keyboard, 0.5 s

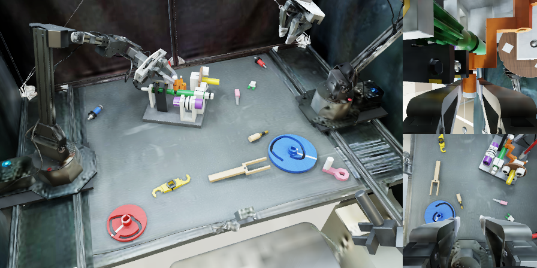R 235 514 831, -36 93 -12, -29 0 96, 28. L -98 719 901, 82 37 -44, 47 -1 88, 15. Camera 864, 0 74 67, 100 0 0

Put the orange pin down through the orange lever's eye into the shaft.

L> a1 f2 x4
